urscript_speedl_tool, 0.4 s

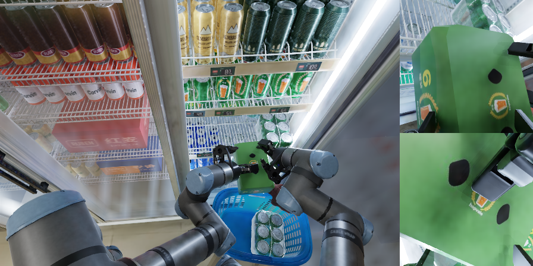R 267 745 446, -23 79 57, -62 -57 53, 88. L 189 762 398, 63 62 47, 76 -61 -22, 88. Camera 890, 0 80 60, 100 0 0

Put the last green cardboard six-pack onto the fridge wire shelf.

speedl(in_tool([-0.020, 0.036, 0.033, -0.02, 0.00, -0.03]), a=5) # right
rq_move(0) # right
speedl(in_tool([0.044, -0.024, 0.014, -0.01, 0.10, -0.03]), a=5) # left
rq_move(0) # left
